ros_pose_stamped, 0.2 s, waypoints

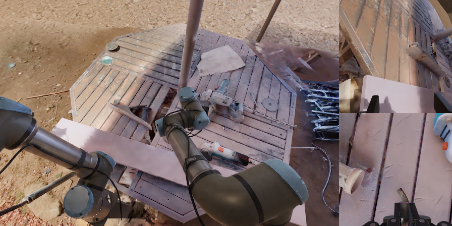R 573 7 67, 3 -24 -97, -99 -16 1, 14. L 227 801 189, 66 -51 -55, 6 -69 72, 71. Camera 94 -50 1015, 46 21 -86, 41 -91 0
right_pose: {position: {x: 0.5735, y: 0.0074, z: 0.0668}, orientation: {x: 0.758, y: -0.641, z: 0.092, w: 0.083}}
right_gripper: {position: 0.0138}
left_pose: {position: {x: 0.2272, y: 0.8008, z: 0.1892}, orientation: {x: 0.865, y: 0.166, z: 0.312, w: 0.357}}
left_gripper: {position: 0.0708}

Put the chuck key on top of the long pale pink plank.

right_pose: {position: {x: 0.5305, y: 0.0108, z: 0.1124}, orientation: {x: 0.757, y: -0.641, z: 0.091, w: 0.083}}
right_gripper: {position: 0.0004}
left_pose: {position: {x: 0.2272, y: 0.8008, z: 0.1892}, orientation: {x: 0.865, y: 0.165, z: 0.313, w: 0.356}}
left_gripper: {position: 0.0711}
